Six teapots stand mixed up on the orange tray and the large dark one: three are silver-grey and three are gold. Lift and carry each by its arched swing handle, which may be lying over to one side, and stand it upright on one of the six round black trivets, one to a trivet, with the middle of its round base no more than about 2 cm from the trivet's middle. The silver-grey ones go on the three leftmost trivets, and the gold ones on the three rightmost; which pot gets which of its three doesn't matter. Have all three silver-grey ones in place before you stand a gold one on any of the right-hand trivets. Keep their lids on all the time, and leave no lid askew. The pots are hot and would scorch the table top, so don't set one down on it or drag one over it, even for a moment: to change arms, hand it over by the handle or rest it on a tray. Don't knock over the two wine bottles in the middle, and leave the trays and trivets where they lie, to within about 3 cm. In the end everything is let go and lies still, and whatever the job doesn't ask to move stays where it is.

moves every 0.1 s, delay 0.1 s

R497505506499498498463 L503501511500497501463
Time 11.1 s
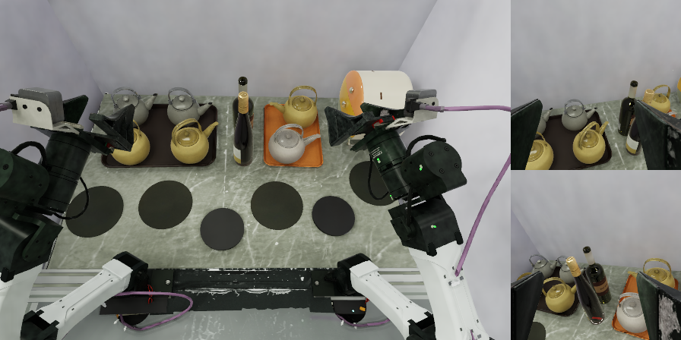C559 R549608355467479592590523537087 L439598347520476595598496479087

R495511512497497497463 L506502523500494503463
R492517519495494495472 L508505537500491504473
R489522524494492494500 L508506547500488506500
R487522524494491494500 L504504545501487505500
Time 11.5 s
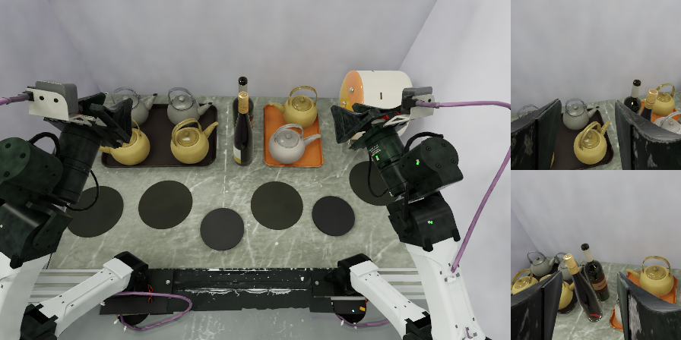C559 R549612359465484592590522538050 L442601355516481597599499484049

R486522522495489493500 L499501542503489504500
R487519521497488493500 L494498538505490503500
R489518521498488493500 L492499539505491503500
R490511515500490494500 L492494527505493502500
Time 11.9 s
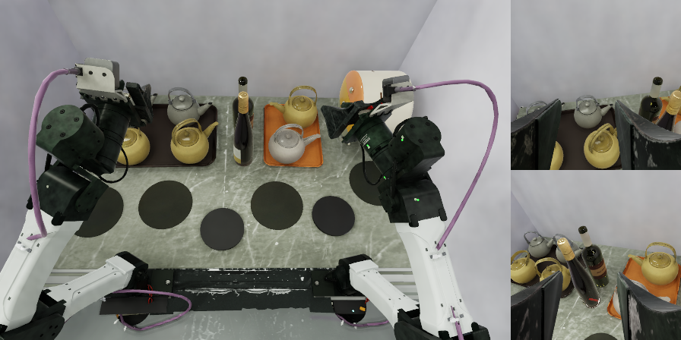C559 R547621367457495590588520543050 L444607370507486599600505494049

R490511515501489494500 L492497527504496502500
R492510515502489493500 L491500529504498501500
R494513519501488493500 L488504535503498501500
R495508514502490494500 L493504528
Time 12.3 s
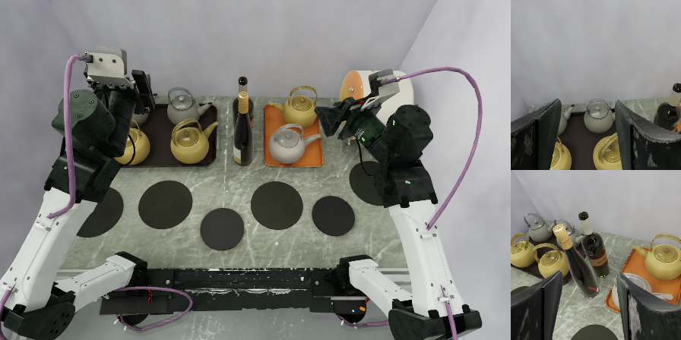C559 R545627372450502586585518549050 L440610380501487599600507500049

R494511515502489494500 L495507527501503501500
R495510514503489493500 L492507526502504500500
R496510515503488493500 L487508530502504500500
R497505511504490494500 L492506525502504499500
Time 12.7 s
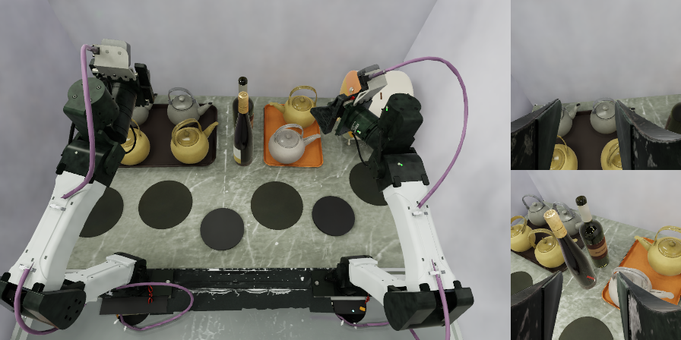C559 R545635379443510581582517555050 L436616390500491600600509500049

R497507513504489494500 L493510525501507499500
R499506513504488493500 L491509524501508498500
R500507516504487493500 L484511527501508497500
R499502513505489494500 L489508521502507498500
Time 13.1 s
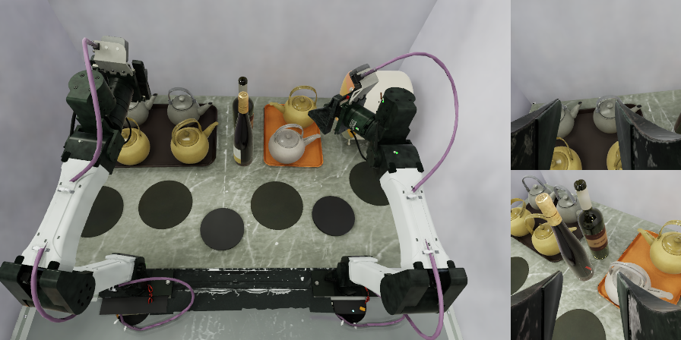C559 R545643384436516575577516562050 L431623398503495600600509497049

R498500512505489494500 L491511521501509498500
R498499510506488493500 L490511520501510498500
R500502513506487493500 L483511524501510497500
R501501510505489494500 L487508519501508498500
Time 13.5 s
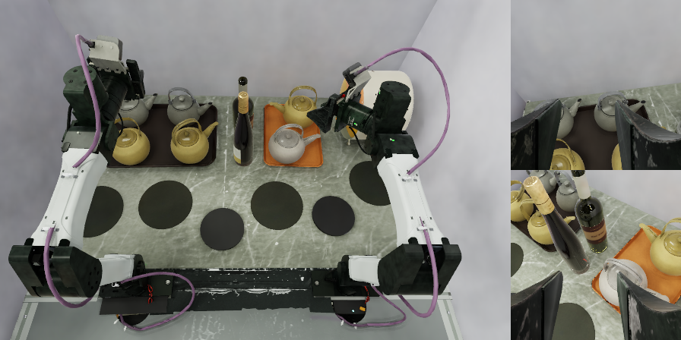C559 R545648389431520569572512568050 L426630405508500600599507492049

R500506510503488494500 L489510519501510498500
R498506510503487494500 L489508519502511498500
R498507513504486493500 L483510522502511498500
R499505509504489495500 L486506518502509499500
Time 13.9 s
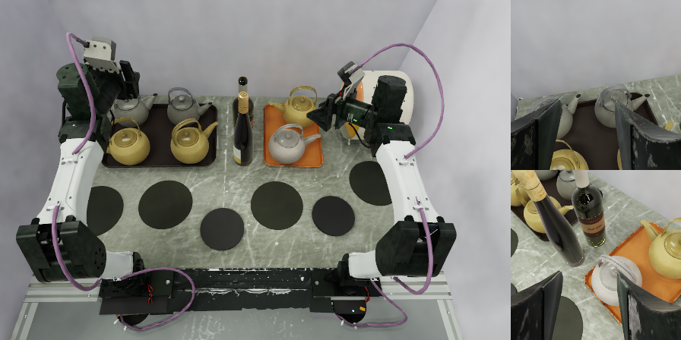C559 R546654394426525562566509575050 L420639412515506599599504485049

R498509508503488495500 L488505518502509499500
R497508508503487495500 L488499518503510500500
R496509512503486494500 L482499522504510500500
R497507509503488495500 L484495518504508501500
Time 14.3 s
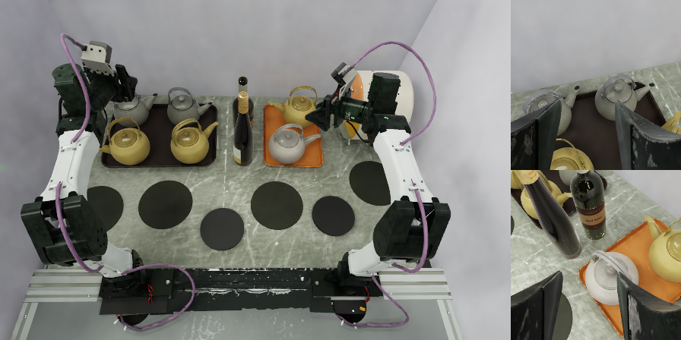C559 R545660398422530555559507580050 L415648418521511597598500479049

R496511507502488495500 L485499518503509501500
R494511506502487496500 L486499519503509502500
R493511510503485495500 L481501523504510503500
R493508507503488497500 L483501518504508503500
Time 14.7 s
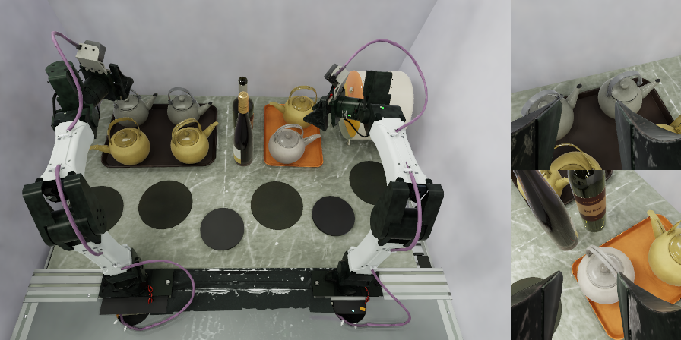C559 R545667402419535547552505585050 L409654425527515595596497473049

R492511505502487497500 L483506518502508503500
R491511504502487497500 L484505519503508504500
R488511507502485497500 L480504523503509505500
R488508505502487498500 L483504517502507504500
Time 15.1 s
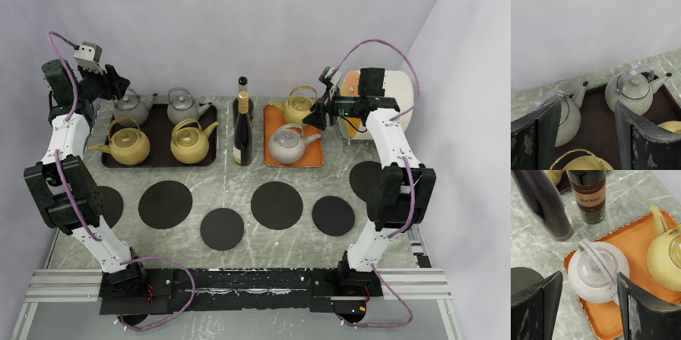C559 R545673406417539540545503589050 L404661431532517593595496468049

R487510501501487499500 L483511516500507504500
R486507499501487499500 L483514516499507504500
R485505502502487499500 L481515520499508504500
R487502501502489500500 L483512515499507503500
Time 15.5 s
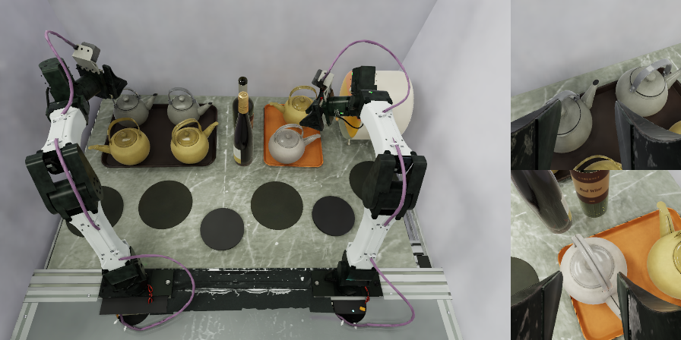C559 R543679409416543533537502593050 L399668438537520591593497463049

R487502498501490501500 L484515512498506503500
R489500496500491501500 L487512510499506503500
R489496498501492502500 L488507512500506503500
R489496498501492502500 L488507510500505503500
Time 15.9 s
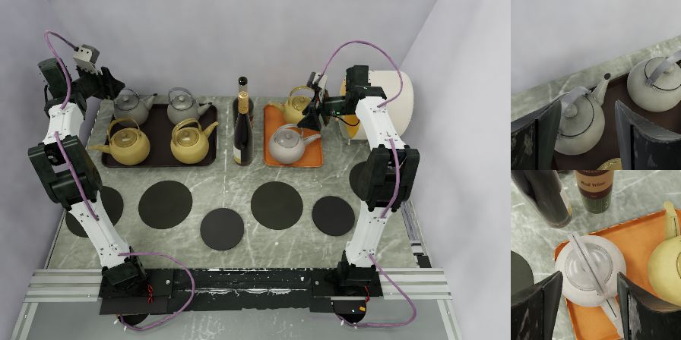C559 R542683410415546528532501595050 L394675443540524589592496460049

R489496496501493503500 L490506506500505503500
R490493496501494503500 L492503504500504502500
R491490496501495504500 L493500504501504502500
R491488496501496504500 L493498504502504502500
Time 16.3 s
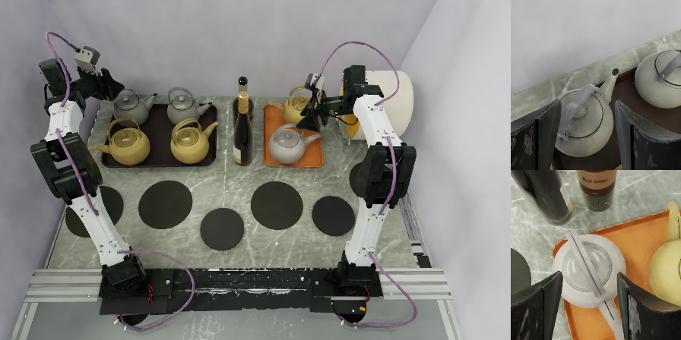C559 R542685410415547525529502596050 L392680445541527587591496458049

R491488496501496504500 L493498503502503502500
R491489496501496504500 L493499503501503502500
R492490496501497504500 L493498503501503502500
R494493497500498503500 L493496503502503502500
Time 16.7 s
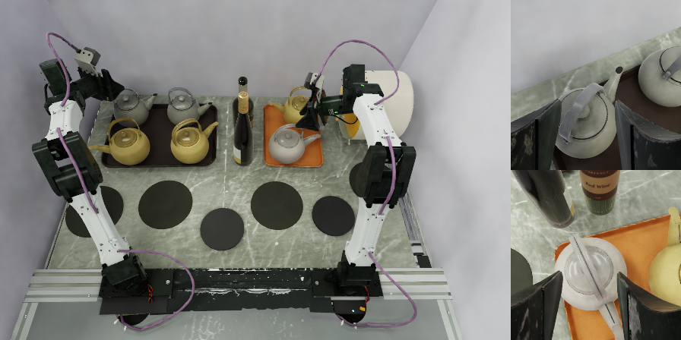C559 R540683410414544524527501596050 L391682447542528586590496458049

R497497498 L495495500502503502500
L496494499502503501500
L496492499502502501500
L497490499503502501500
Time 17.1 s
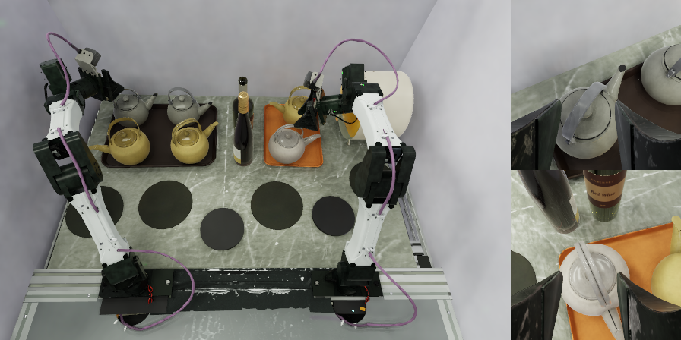C559 R539682409413543523526502597050 L390683447542529586590496457049

L497491499503502501500
L497491499503502501500
L497491499503502501500
L498492500
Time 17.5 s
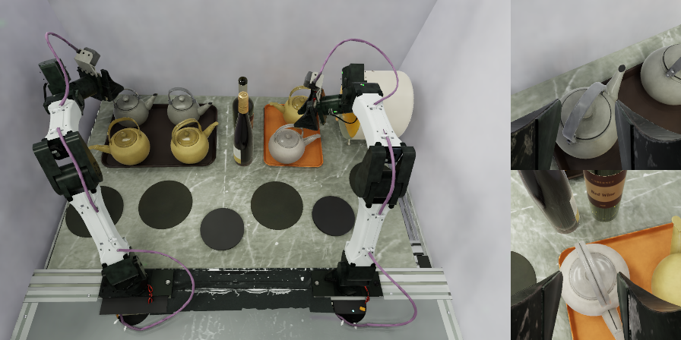C559 R539682409413543523526502597050 L390682447543528586590497456049

L499495500
L501498500
hold
hold
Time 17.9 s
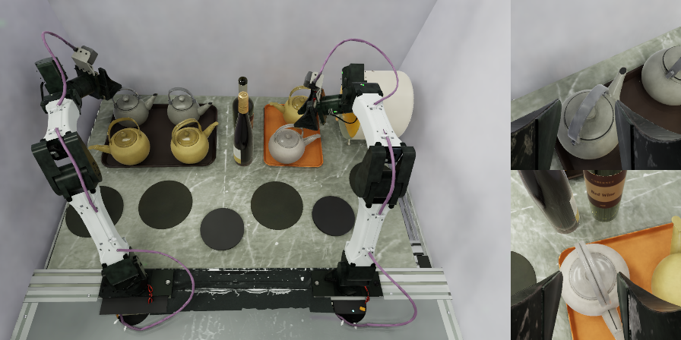C559 R539682409413543523526502597050 L389681447544526586589498455049

hold
R499502501500497499507 L502504503499502500515
R496505501500494499507 L503507505499504500515
R493510501500491499505 L505513509499507500511
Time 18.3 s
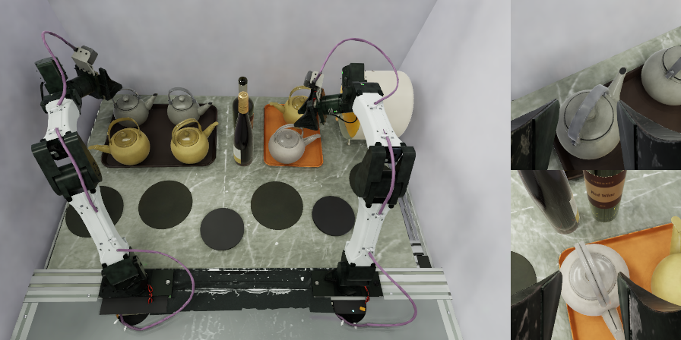C559 R539681410413543522525501597056 L389680448545526586589499454064

R490518497499487500500 L507520510499509500500
R488523493498485500500 L509527510498509499500
R487524492498484501500 L511529509498509499500
R487526490498486501500 L512528507498507499500
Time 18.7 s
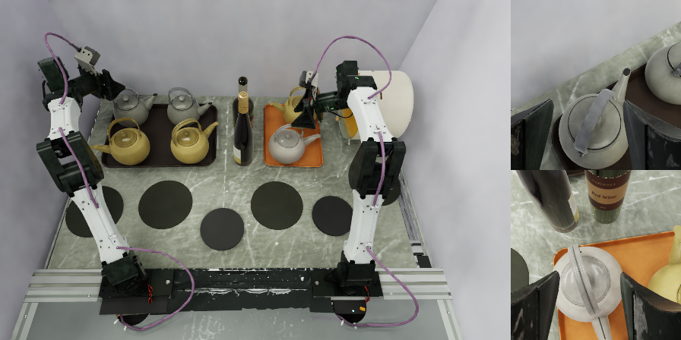C559 R536686412411544513514500599056 L390687451550526582585499448065

R487527489499487502500 L512524507499506500500
R489525490499491502500 L511519505499505500500
R491522493500493502500 L510515505500504500500
R494514495500496502500 L511509504500503500500
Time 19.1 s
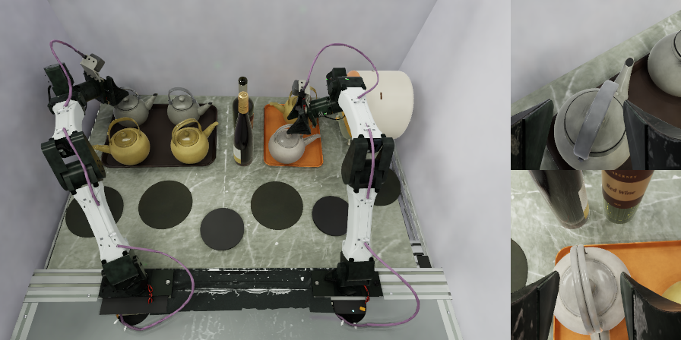C559 R533693411411545504505501600056 L390694452553527580584498445065

R496511495500497502500 L511505503
R498511495499498502500 L511502503
R498509496 L510502503
R498507496 L510502502
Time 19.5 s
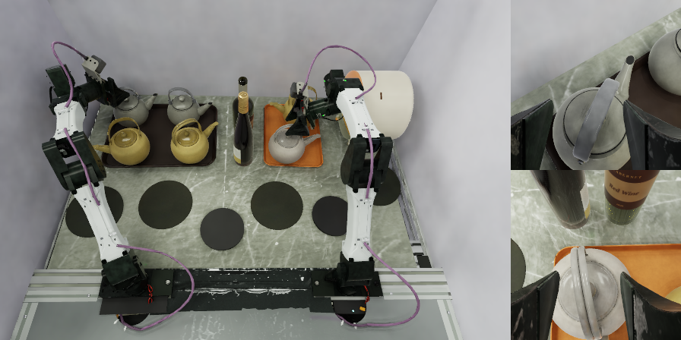C559 R532694411411545503504501600056 L390694453553527580583498445065

R498506496 L510502502
R499505496499499502460 L509502502501502500460
R499502498499499501460 L506502502501501500460
R499499499500500501460 L502502501500501500460
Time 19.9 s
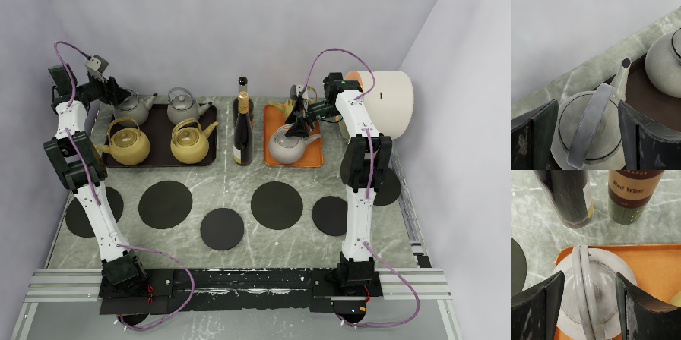C559 R532697410410544502503502600018 L393694453555527579582498443026

R500498500500500501481 L499503500500500500473
R500498500500500500487 L498504499499499499477
R500498500500500500487 L497504499499499499490
R500498500500500500487 L496504499
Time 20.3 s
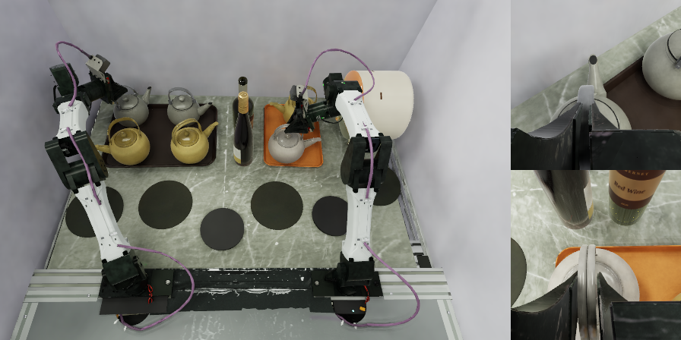C559 R532696410410543502503502600014 L393694453556526579582499442005

L496504499
L498504499
L499504499
L499504499
R500492501 L499496499
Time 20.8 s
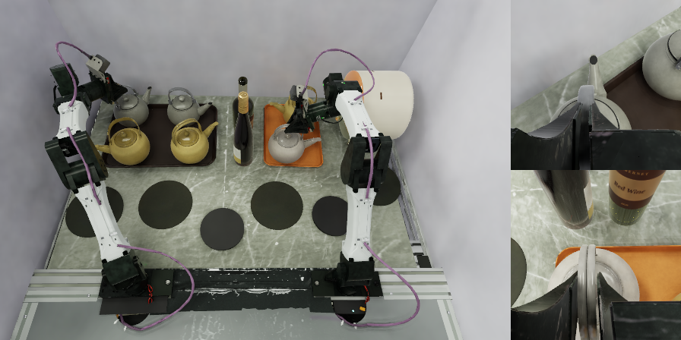C559 R532696410410543502503502600014 L393694453556525579582499442005

R500485501 L500488499
R500475500500501500490 L500473499498497500496
R500465498 L500459499498495500496
R500458493501504500490 L500441499500490501496
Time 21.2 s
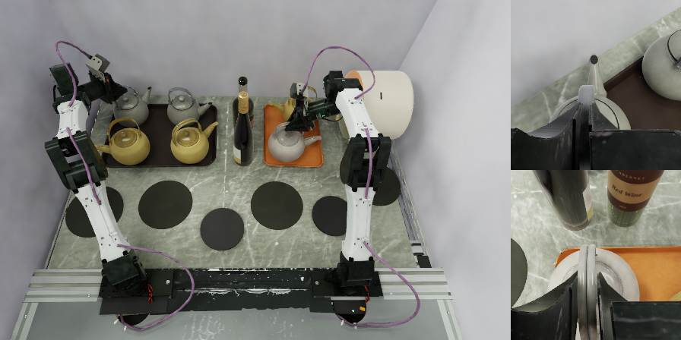C559 R532692411410543502503501600014 L393694453555528579583496444005

R500455490500506500490 L500423500503487501496
R500467489498506500490 L501425501506489502496
R500468492500504500490 L502425500508492503496
R500472495503503500490 L503426499511496504496
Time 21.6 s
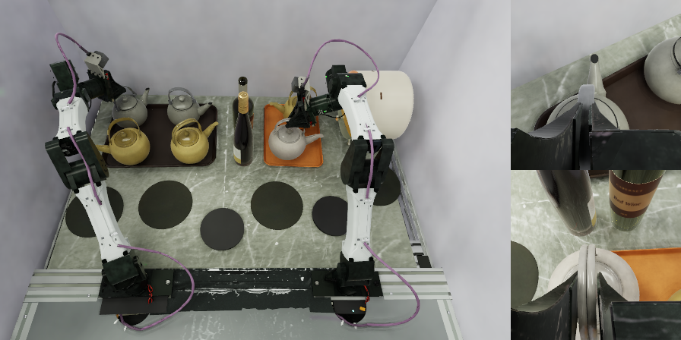C559 R532687409410543503506505600014 L392693453547535581588490454005

R501478497504502500490 L502426499512498505496
R501479498504502500490 L503426499513500505496
R501479498505502500490 L504425500514500505496
R501481498504501500490 L505428500514501505496
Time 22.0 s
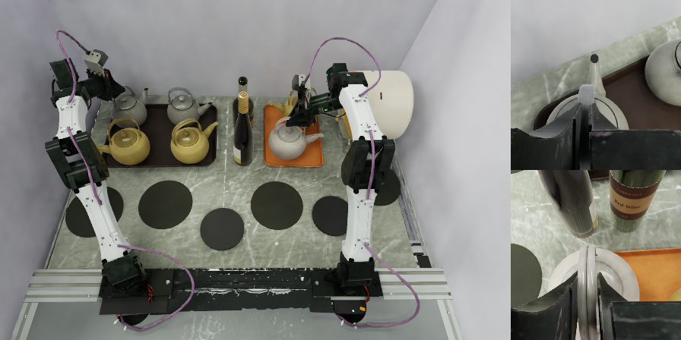C559 R532685409410543504507505600014 L391691453545535582589490456005

R501485498504501499490 L505434499513499504496
R500493499 L505446499510497503496
L503465500506496502496
R500505502 L500484502503495501496
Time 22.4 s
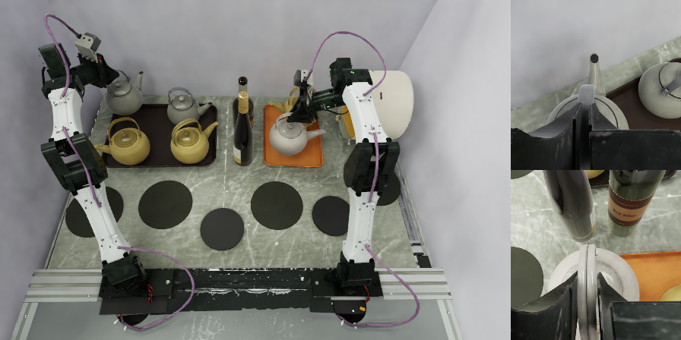C559 R532680408410543507508501600014 L393671452543527586590498456005

R500506501 L497499504500494501496
R500506501 L495503504499493500496
R500505501 L495502503500494501496
R500505501 L496501502500496501496
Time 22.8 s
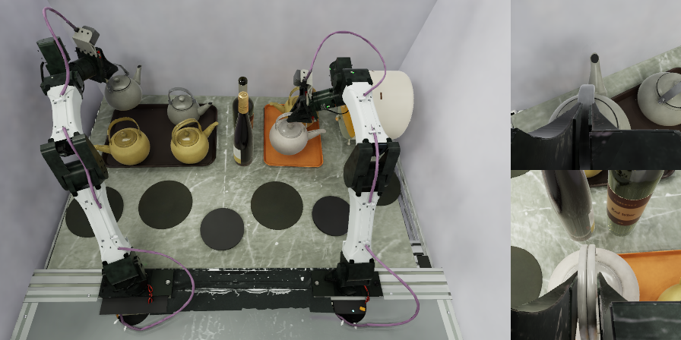C559 R532680408410544507508501600014 L393669453539528588592497461005

R500504501 L497501502501497501496
R500504501 L498502502
R500504501 L498503502
R500504501 L498503502
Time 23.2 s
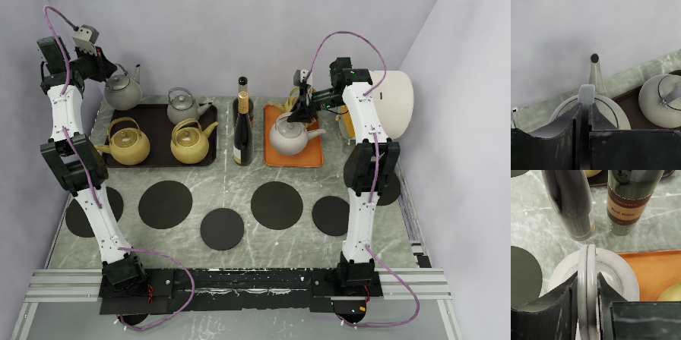C559 R532680408410544507508501600014 L393669453537528589593497462005

R500504501 L498504502
R500504501 L498503502
R500504501 L498502502
R500503500 L499499502
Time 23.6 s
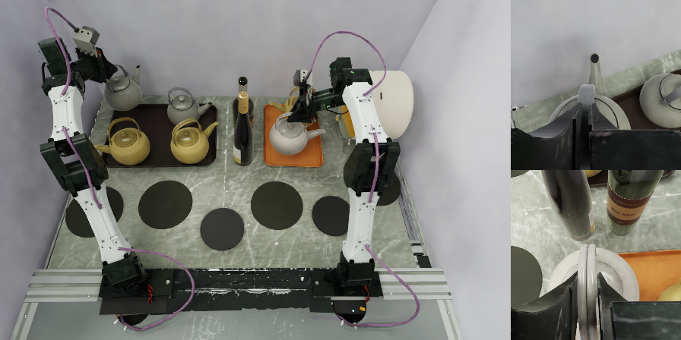C559 R532680408410544507508501600014 L393670453536528589593497463005

R500504500 L500498501
R500503500
R500502500
R500502500
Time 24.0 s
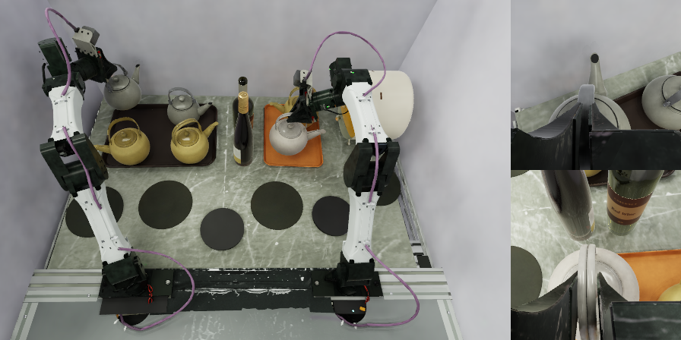C559 R532681408410544507508501600014 L392670453536527589593498463005

hold
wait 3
R500494494 L497494494499498500496
R500488488500501500490 L495489488499496500496
R499480479500503501490 L491482478499493500496
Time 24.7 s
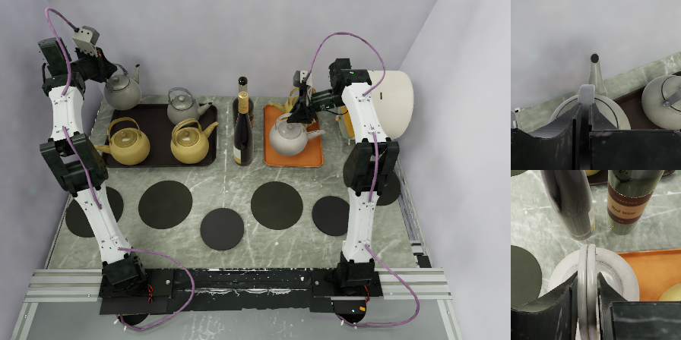C559 R532683407410544506508503600014 L392669453535527590593498464005

R498466472502504501490 L488476470500490500496
R495450466505505501490 L484473464501487500496
R492439466509506501490 L480473462502485500496
R492446469508506501490 L476478466502486500496
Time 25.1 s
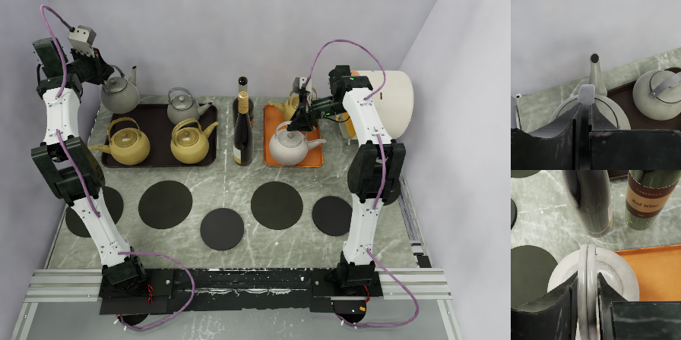C559 R531678398411544507511506599014 L394661441528529591596498471005

R489457469505507500490 L473486466501485500496
R487467471503508500490 L473495465500485499496
R486474472502509500490 L475502464499485499496
R483474471503510500490 L477505461499485499496
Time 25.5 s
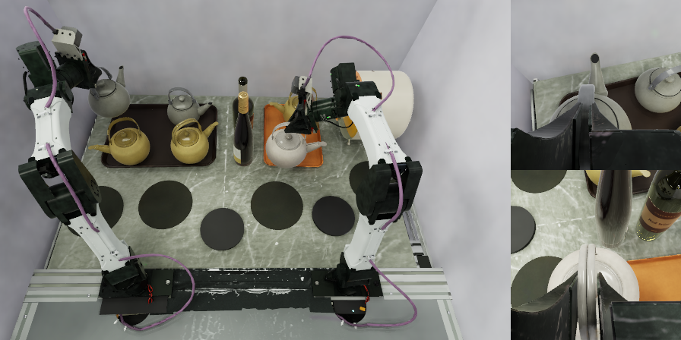C559 R527670386411545510514506599014 L390656429517528594598499482005

R480471472505511501490 L478503461500485499496
R479472475506511501490 L478503462501486500496
R476475477506512501490 L478504462501486500496
R475478480506512501490 L478507462501486500496
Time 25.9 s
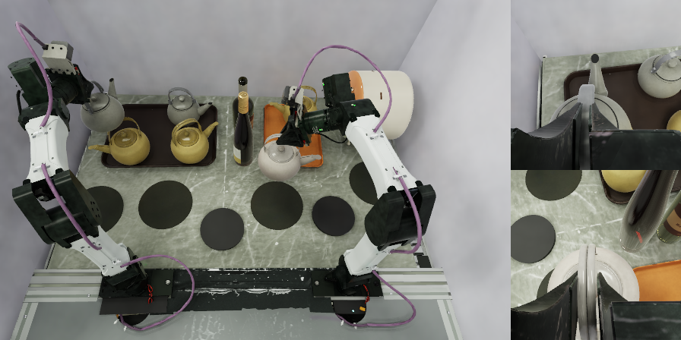C559 R519666374412546514519506598014 L387655415506528596600499494005

R475483483506513501490 L479511463500486499496
R474484484506514502490 L480514462500487499496
R474484485507515502490 L480515463500487499496
R475484488507516503490 L480515464500488499496
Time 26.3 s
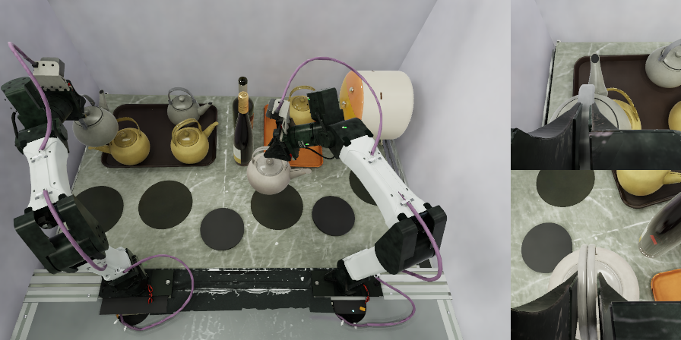C559 R510668363414549517524507597014 L385656400496527596600500504005

R474484489508516504490 L480517464499488499496
R473485491508517505490 L481518464499489499496
R473486493509517505490 L482520465499490499496
R471486494509517506490 L483523464499490498496
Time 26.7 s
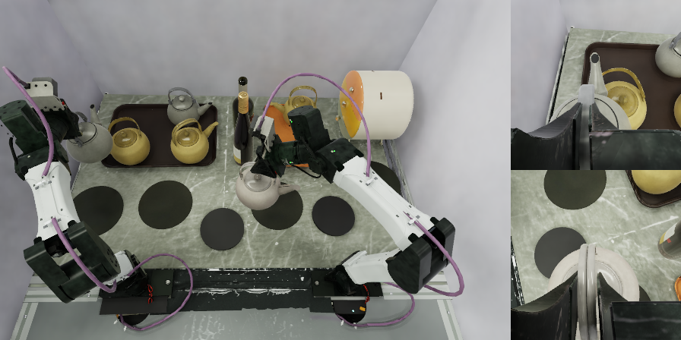C559 R501671352417552522529506596014 L383659387487526596599500514005

R471485495509518507490 L483525464499491498496
R471484497509519508490 L484526466499492498496
R471486498509519509490 L486527466498493498496
R470486499510519510490 L489529468498495498496
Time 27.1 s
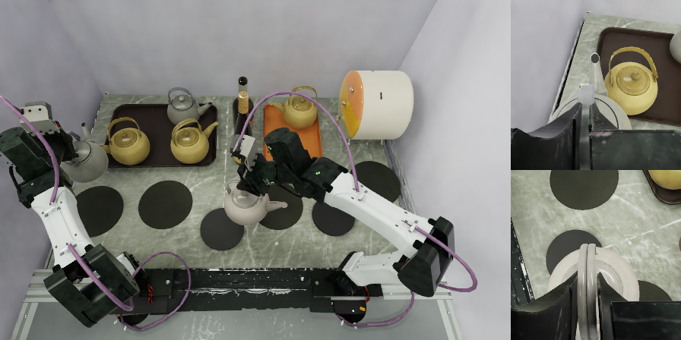C559 R493676343421555526534504594014 L380664373477526594597500524005

R471486501510519511490 L490529469498496498496
R471489502509519511490 L491535470498497498496
R472491505509518512490 L491536473498497498496
R474494509508517512490 L492537478498499498496
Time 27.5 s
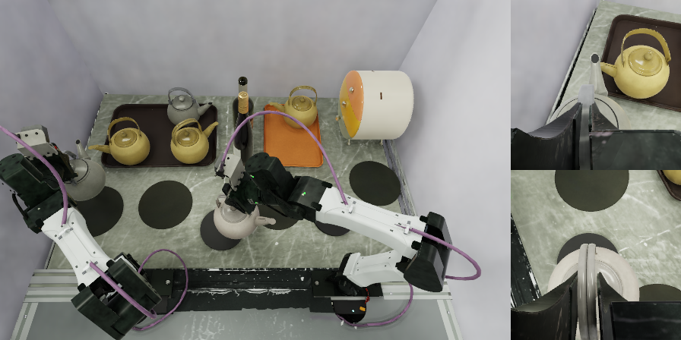C559 R486681335423555533539500592014 L379671362471525592595499530005

R478497513507516512490 L493534486
R482494516507515512490 L493529492498501499496
R484489517507513513490 L494525496
R484484517507512513490 L494522497
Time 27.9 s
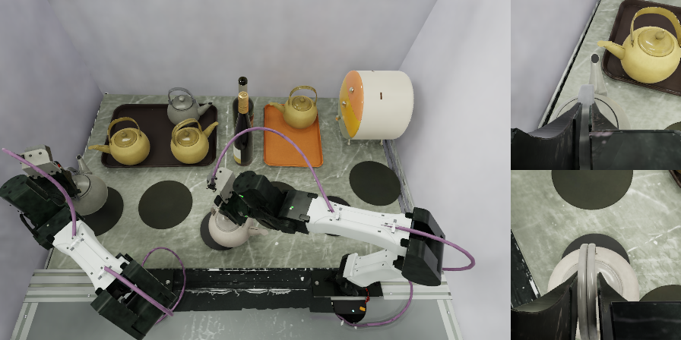C559 R483688333426556537544499590014 L379679357469526592595498532005

R485481517507511513490 L493518498
R486481517506510513490 L492516500
R488482516506509512490 L493516501
R489484516506509512490 L494518502
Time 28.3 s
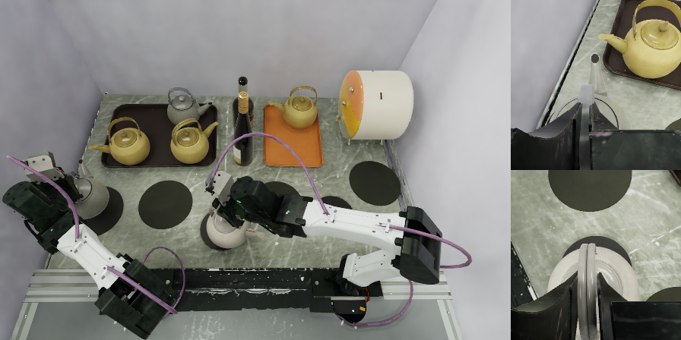C559 R481690333426555539546499589014 L378681356469525592595499532005

R489485516506509512490 L494520501
R489485516506508512490 L493520501
R489481516506508512490 L493517501
R489477516506508512490 L493513501
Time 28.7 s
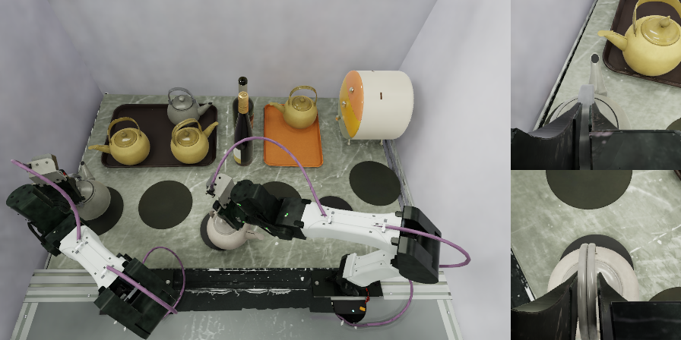C559 R482694333426555539546498589014 L379684355469525592595499532005

R489475516506508512490 L493511501
R489475516506508511490 L493511501498500498496
R489475516506508511490 L494512501497500498496
R490476515506508511490 L494513501497500497496
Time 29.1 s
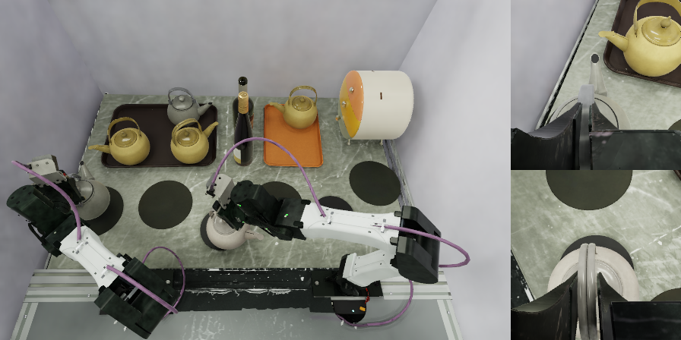C559 R481693333426554540547498588014 L378684355469524592595500532005

R490476514505507511490 L494512501497500497496
R491478512505506510490 L495511501498500497496
R492482509504504508490 L498506501
R494486506503502506490
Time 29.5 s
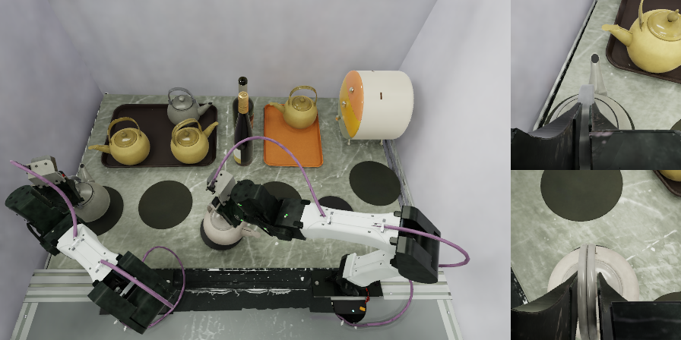C559 R480690336426548546552498585014 L377687355469527591595498532005

R496490503501501504490
R497494500
R499497499
R499498499
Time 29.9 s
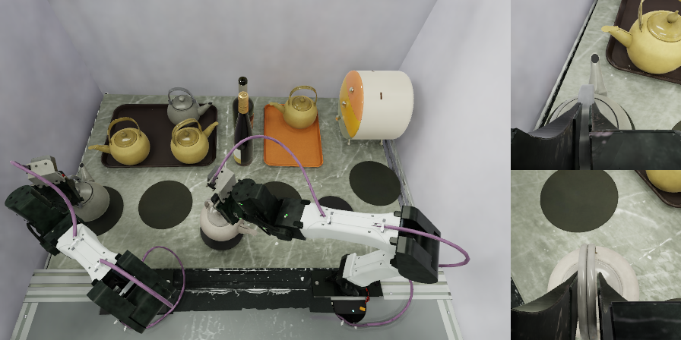C559 R479688337425545548553499585014 L377687356470526592595499532005

R499498499
R499498499
R499498499
R499498499
R499498499
R499498499
R499498500
R499498500
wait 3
